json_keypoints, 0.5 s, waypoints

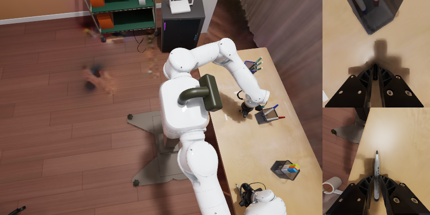R 328 -438 12, -1 0 -100, 92 38 -1, 11. L 477 64 13, 15 -8 -99, -48 -87 -1, 11. Camera -130 -199 1060, 4 33 -94, 99 -13 0
{"right": {"points": [329.0, -438.5, 132.3, 313.9, -443.8, 12.4, 342.3, -432.1, 12.2]}, "left": {"points": [458.8, 72.6, 131.5, 469.2, 49.9, 13.1, 484.4, 77.3, 13.3]}}

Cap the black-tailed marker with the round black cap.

{"right": {"points": [342.1, -387.2, 179.1, 328.6, -354.4, 64.0, 347.4, -347.8, 65.5]}, "left": {"points": [422.0, 105.1, 192.6, 447.0, 36.8, 96.6, 459.1, 51.7, 91.2]}}
